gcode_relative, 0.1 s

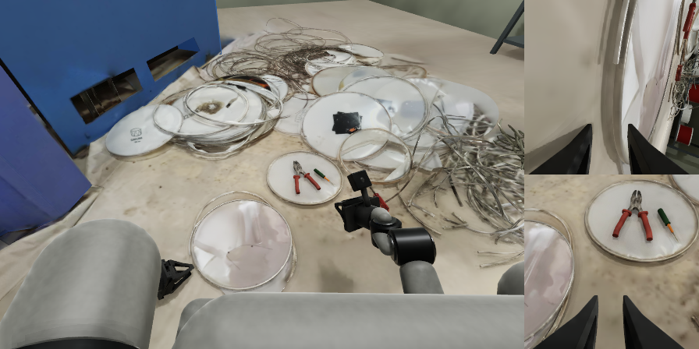R 470 -157 217, 75 31 -58, 38 -93 -1, 20. L 361 291 21, 52 -70 -50, 29 -40 87, 28. Base. Camera 64 60 748, 70 1 -71, 1 -100 0

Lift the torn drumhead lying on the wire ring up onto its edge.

T1 G91 G1 X0.0 Y0.0 Z0.0 A0.0 B0.0 C0.0 S21.1
T2 G91 G1 X0.3 Y-0.3 Z-1.1 A0.0 B0.0 C0.0 S28.0
